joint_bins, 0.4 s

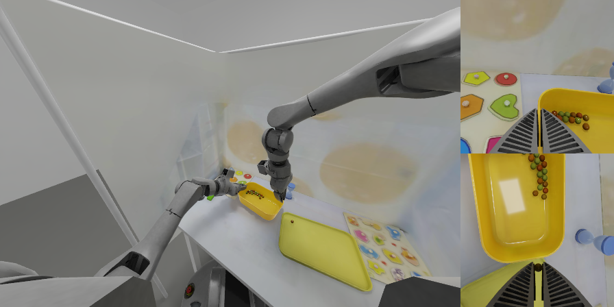R joints 56 -25 -139 -104 143 -59 -36, 320 -220 117, 13 -27 -95, 67 -68 28, 10. L joints 57 13 20 -102 -14 50 -25, 479 -62 53, 57 -66 -49, -68 -71 17, 4. Base. Camera -126 24 592, 89 0 -46, 0 -100 0

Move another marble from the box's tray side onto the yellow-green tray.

129 126 127 124 129 127 126 13 128 128 128 128 128 128 128 0 128 128 128
